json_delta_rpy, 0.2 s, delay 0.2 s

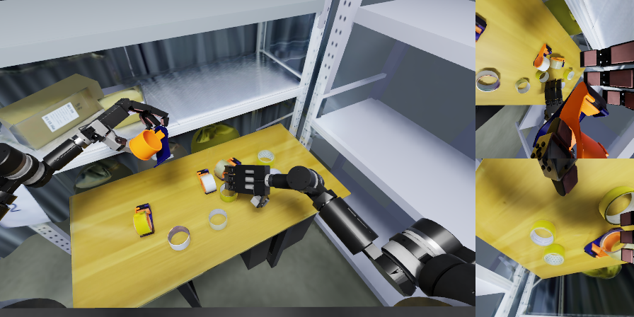R 660 -88 130, -16 24 -96, 94 35 -7, 106, tips -34 87 164, 36 200 219, 33 226 194, 32 244 162. L 653 280 420, -20 -97 15, -89 24 38, 55, tips -36 -93 158, 5 -179 185, -29 -180 147, -34 -184 109. Base. Camera 113 -3 932, 67 -1 -75, -1 -100 1

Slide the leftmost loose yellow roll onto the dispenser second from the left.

{"right": {"position": {"x": -0.2, "y": -0.2, "z": -11.0}}, "left": {"grip": 0.43}}
